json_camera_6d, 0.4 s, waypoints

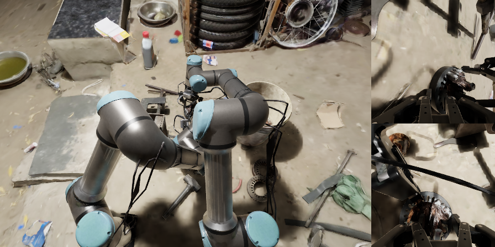R 24 -92 1207, -7 69 72, -93 -31 21, 55. L 50 -27 1184, -7 -13 99, -7 -99 -14, 24. Camera 989, 1 -56 -83
{"right": {"position": [0.024, -0.092, 1.207], "rotation": [-0.364, 0.657, -0.660, -0.929, -0.307, 0.206], "gripper": 0.055}, "left": {"position": [0.050, -0.027, 1.184], "rotation": [-0.995, 0.078, -0.060, -0.069, -0.988, -0.140], "gripper": 0.024}}

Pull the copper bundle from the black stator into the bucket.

{"right": {"position": [0.024, -0.092, 1.207], "rotation": [-0.364, 0.657, -0.660, -0.929, -0.308, 0.206], "gripper": 0.056}, "left": {"position": [0.050, -0.027, 1.184], "rotation": [-0.996, 0.073, -0.060, -0.064, -0.989, -0.137], "gripper": 0.000}}
